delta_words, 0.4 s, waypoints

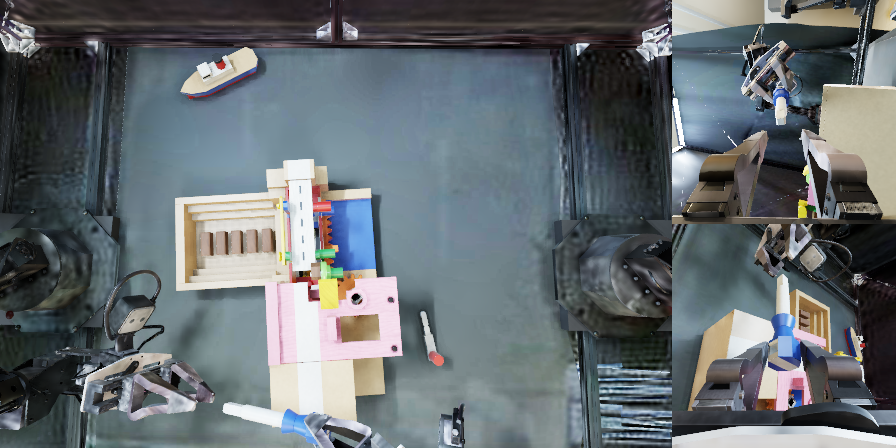R -15 471 -184, -67 60 43, -10 -65 76, 30. L -176 527 -161, 96 -27 -8, 27 96 -3, 31. Camera 699, 0 99 12, 100 0 0

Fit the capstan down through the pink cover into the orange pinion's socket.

R right 7 up 37 away 23 tipnear 10 cw 12 tipleft 5 close 30 L right 6 down 32 near 36 tipaway 7 ccw 4 tipleft 11 open 1
